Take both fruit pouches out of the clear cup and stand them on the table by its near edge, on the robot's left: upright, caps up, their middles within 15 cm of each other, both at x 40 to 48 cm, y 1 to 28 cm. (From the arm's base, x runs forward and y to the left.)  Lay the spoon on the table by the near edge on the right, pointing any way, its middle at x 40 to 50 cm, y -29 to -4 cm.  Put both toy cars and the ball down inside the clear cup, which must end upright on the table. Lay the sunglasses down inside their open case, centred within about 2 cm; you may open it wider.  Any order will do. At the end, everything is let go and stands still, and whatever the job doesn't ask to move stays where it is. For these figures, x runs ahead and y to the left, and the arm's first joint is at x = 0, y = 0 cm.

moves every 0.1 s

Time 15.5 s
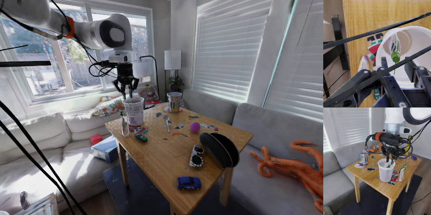C523 R455552409496600501578503562032e403479301

R502502502499501495500
R502503501499501496500
R502503501499502496500
R503503501499502496500
R503503501499501496500
R503503501499501496500
R503503501499501496500
R503503501499501496500
R503503501499501496500
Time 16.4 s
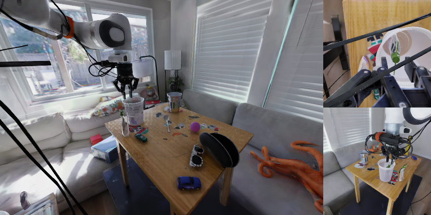C523 R455552409496600501578502562032e403479301

R502503501499501496500
R502503501499501496500
R501503501
R502503500
R502503500
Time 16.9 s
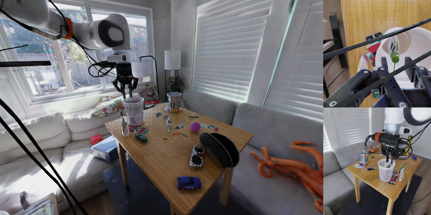C523 R455552409499600500579501562032e403479301

R502503500
R502503500
R501503500
R501502499
R501502499
